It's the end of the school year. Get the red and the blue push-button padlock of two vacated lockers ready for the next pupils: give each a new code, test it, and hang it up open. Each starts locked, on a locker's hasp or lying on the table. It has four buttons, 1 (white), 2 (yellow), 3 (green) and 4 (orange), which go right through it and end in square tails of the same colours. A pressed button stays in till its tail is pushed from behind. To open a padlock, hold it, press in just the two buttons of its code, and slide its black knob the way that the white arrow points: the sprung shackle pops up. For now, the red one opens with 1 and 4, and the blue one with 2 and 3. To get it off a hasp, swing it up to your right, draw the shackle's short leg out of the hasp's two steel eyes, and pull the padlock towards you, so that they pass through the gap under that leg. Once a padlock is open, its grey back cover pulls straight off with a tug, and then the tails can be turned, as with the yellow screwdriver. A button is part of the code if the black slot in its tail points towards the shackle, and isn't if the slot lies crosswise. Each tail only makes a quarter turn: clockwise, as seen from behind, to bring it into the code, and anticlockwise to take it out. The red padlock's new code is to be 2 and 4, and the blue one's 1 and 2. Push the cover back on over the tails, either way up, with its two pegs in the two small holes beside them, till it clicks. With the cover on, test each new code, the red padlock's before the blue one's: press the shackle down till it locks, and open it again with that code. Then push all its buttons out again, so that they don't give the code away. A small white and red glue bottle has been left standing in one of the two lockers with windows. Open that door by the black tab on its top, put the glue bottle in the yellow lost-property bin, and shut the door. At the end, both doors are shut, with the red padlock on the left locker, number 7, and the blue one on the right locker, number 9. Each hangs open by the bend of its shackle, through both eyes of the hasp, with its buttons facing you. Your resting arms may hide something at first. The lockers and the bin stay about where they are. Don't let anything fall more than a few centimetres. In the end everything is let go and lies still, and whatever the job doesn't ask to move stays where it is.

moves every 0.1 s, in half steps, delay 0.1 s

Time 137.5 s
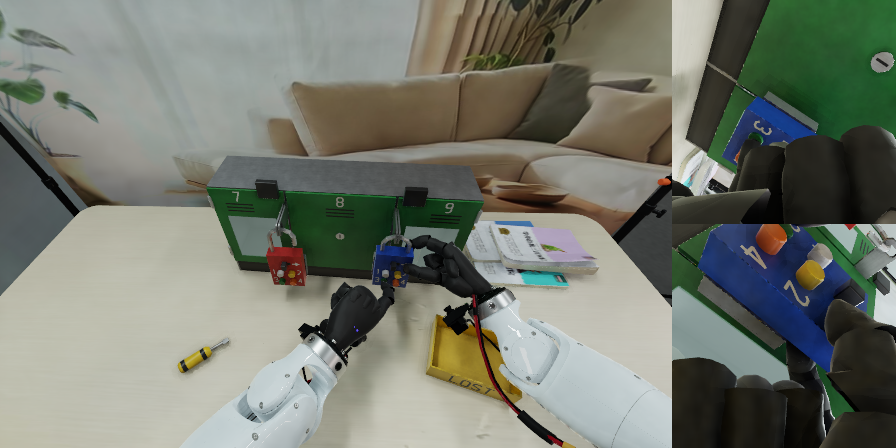C544 R531609336402485509491497400021e595575233 L509629326521571567542432560094e431595219

L539454491
L541448497
L522472505
L507492514
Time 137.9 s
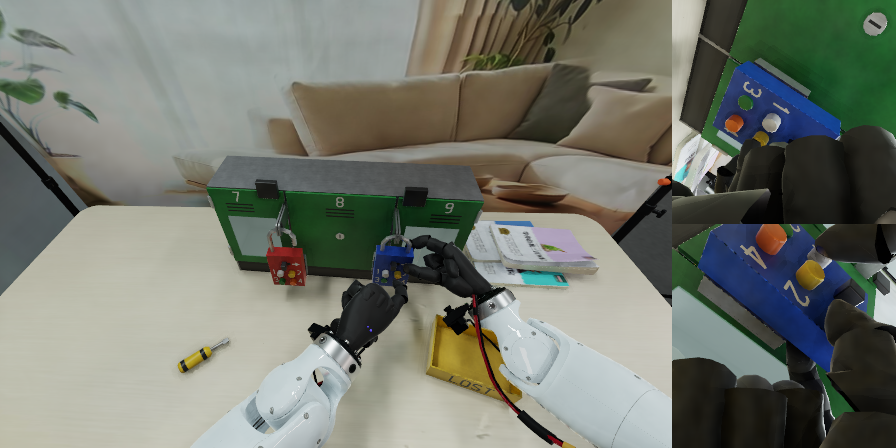C544 R531609336402485509491497400021e595575233 L514622324521571567542432560094e432595218

L503498518
L502498520
L498498499
L496498476
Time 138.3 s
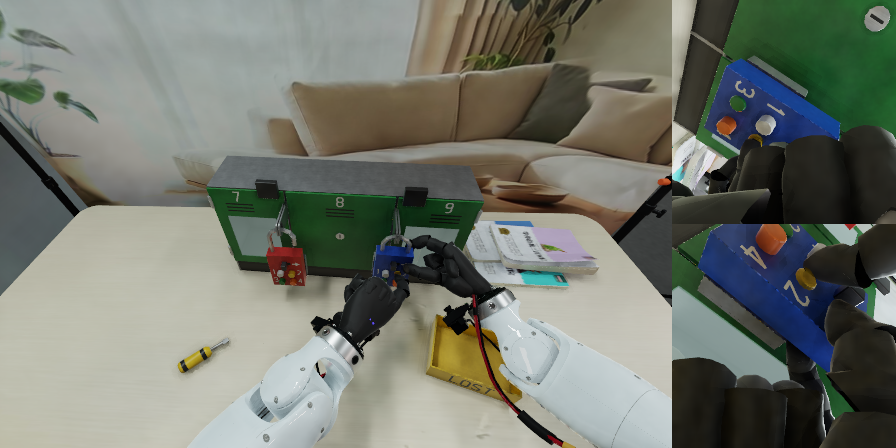C544 R531609336402485509491497400021e595575233 L515622326521571567542432560094e433595219

L473482480
L450466495
L448462506
L478472518
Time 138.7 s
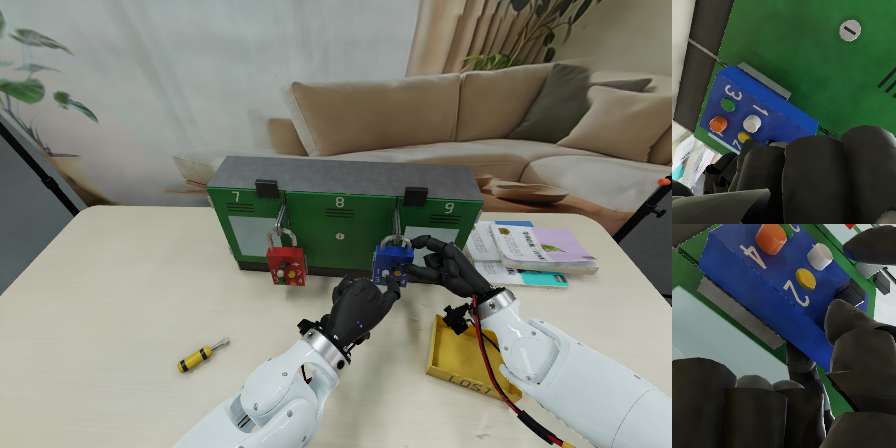C544 R531609336402485509491497400021e595575233 L509618324521572567542432560094e428595217

L501480527
L511486522
L514494509
L516500500
